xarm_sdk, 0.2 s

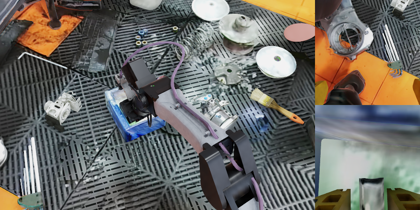R 520 -9 19, 38 23 -90, 52 -85 0, 32. L 269 354 309, 46 -1 -89, -1 -100 1, 94. Camera 5 -12 854, 54 -7 -84, -4 -100 5
right.set_servo_cartesian([519.8, -8.9, 19.3, 179.9, -26.0, 31.4])
right.set_gripper_position(284)
left.set_servo_cartesian([269.0, 353.6, 309.1, 179.3, -27.3, -0.2])
left.set_gripper_position(850)

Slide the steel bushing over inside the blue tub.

right.set_servo_cartesian([516.2, -11.9, 16.4, 180.2, -25.0, 31.4])
right.set_gripper_position(236)
